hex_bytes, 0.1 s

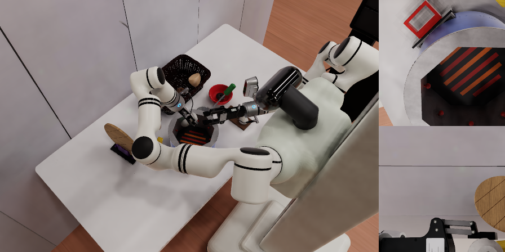R 62 977 639, -98 1 -22, 1 100 1, 51. L 8 979 638, 37 91 19, -47 0 88, 39. Camera 1202, 0 85 53, 100 0 0

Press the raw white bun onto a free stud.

78E7F97BA8008008002A6800800800800800800FFF
